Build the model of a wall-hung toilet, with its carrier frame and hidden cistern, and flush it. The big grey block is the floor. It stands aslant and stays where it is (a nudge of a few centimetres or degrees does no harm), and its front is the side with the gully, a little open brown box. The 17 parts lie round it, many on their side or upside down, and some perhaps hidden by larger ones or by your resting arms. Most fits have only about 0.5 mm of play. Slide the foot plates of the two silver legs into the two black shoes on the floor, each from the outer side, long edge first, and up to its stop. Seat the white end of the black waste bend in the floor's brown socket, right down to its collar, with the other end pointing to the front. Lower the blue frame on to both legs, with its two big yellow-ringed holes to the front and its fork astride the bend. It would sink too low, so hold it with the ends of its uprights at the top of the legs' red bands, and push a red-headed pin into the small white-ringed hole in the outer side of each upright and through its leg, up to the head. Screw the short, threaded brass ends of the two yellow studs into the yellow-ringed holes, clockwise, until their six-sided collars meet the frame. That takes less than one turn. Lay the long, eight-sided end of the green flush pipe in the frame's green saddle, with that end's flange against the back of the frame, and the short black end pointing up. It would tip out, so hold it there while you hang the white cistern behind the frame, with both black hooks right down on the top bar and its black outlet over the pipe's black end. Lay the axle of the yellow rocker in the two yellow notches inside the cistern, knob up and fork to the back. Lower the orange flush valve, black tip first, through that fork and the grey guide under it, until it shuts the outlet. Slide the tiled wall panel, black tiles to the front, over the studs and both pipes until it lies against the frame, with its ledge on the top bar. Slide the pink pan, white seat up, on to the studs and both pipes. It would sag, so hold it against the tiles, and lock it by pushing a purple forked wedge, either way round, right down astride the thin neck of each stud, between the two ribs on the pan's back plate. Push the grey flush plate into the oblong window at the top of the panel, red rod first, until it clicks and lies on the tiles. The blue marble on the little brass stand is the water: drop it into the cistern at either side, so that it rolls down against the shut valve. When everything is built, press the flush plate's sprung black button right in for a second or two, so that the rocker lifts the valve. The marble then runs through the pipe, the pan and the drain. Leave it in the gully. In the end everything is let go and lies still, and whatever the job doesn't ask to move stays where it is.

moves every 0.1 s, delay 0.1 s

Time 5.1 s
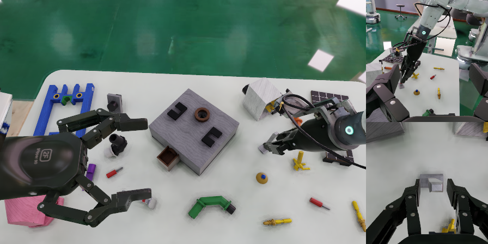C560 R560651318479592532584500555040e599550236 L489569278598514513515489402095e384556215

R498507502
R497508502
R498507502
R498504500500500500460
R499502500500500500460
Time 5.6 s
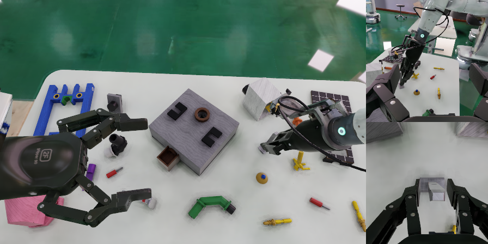C560 R559654319479592532584500555034e598551237 L489569278598514513515489402095e384556215

R499501499500500500473
R500500500500500500487
R500501499500500500486
R500501499500500500486
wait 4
R500488499
R500475499
R488465500500497500490
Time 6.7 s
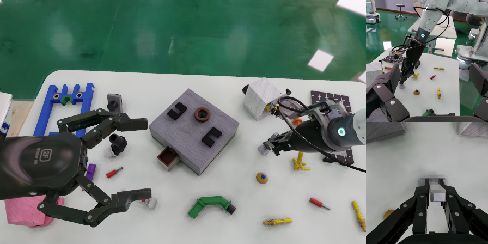C560 R559652318479593532584500555014e598551238 L489569278598514513515489402095e384556215

R476463499500494500490
R467470497500493501490
R465477496500493501490
R466482494500492500490
R477487498501495500490
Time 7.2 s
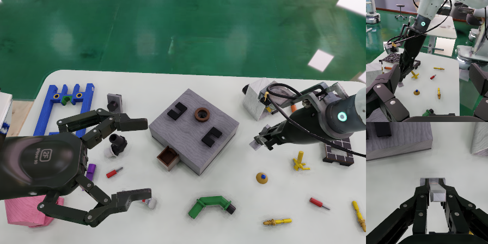C560 R546638315476593529578501562014e596545242 L489569278598514513515489402095e384556215

R477487498500495500490
R473486495500494500490
R465481495501493501490
R477488497500495500490e495487509
R481492498500496500490e495486509
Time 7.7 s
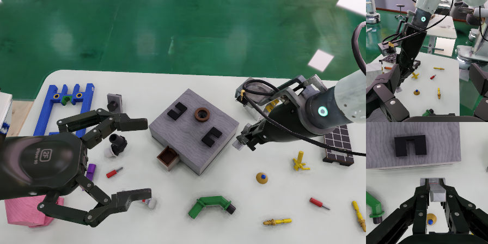C560 R534632313473593526572501570014e592543247 L489569278598514513515489402095e384556215

R479491502501496501490
R477491501501495501490
R481494499501496500490
R487496499
R492501501
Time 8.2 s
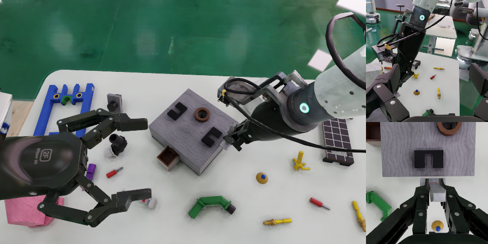C560 R525629312471593525567501574014e589539251 L489569278598514513515489402095e384556215

R496504503e500495502
R496506503e500495501
R496503504
R497504504
R497506503
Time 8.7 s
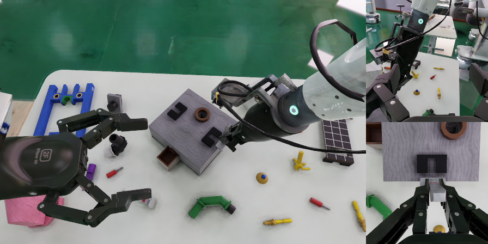C560 R523631313471593525567500574014e587539252 L489569278598514513515489402095e384556215

R497504502
R498501501
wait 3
R500501500
R500502500
R500503499
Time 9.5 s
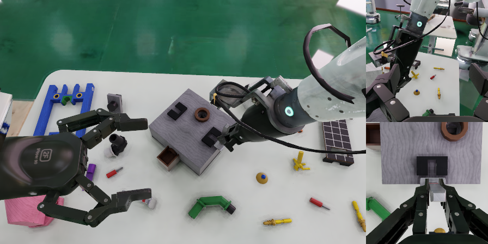C560 R522633314471592525567501574014e587540252 L489569278598514513515489402095e384556215

R500503500
R499503500
R498502501500500501490
R496501502
R496500502
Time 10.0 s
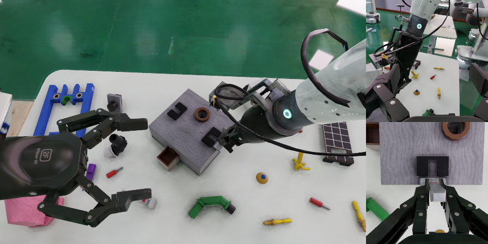C560 R522635314471592525567501574014e586540252 L489569278598514513515489402095e384556215

R493499503
R493499505
R494498504
R494498504
R493499505
